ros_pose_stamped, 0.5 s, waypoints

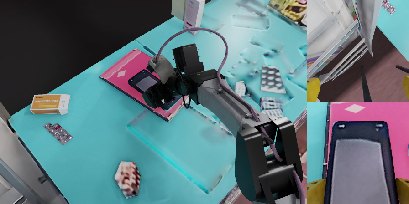R 627 -80 42, 53 50 -69, 69 -72 0, 77. L 273 351 307, 43 -1 -90, -1 -100 1, 94. Camera 68 -33 698, 61 -4 -79, -7 -100 0
right_pose: {position: {x: 0.6266, y: -0.0798, z: 0.0418}, orientation: {x: -0.853, y: -0.340, z: -0.367, w: 0.149}}
right_gripper: {position: 0.0775}
left_pose: {position: {x: 0.2731, y: 0.3513, z: 0.3068}, orientation: {x: 0.975, y: -0.002, z: 0.220, w: 0.005}}
left_gripper: {position: 0.0944}

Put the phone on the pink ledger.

right_pose: {position: {x: 0.6293, y: -0.0767, z: 0.0348}, orientation: {x: -0.845, y: -0.352, z: -0.369, w: 0.158}}
right_gripper: {position: 0.0673}
left_pose: {position: {x: 0.2731, y: 0.3512, z: 0.3068}, orientation: {x: 0.975, y: -0.002, z: 0.220, w: 0.005}}
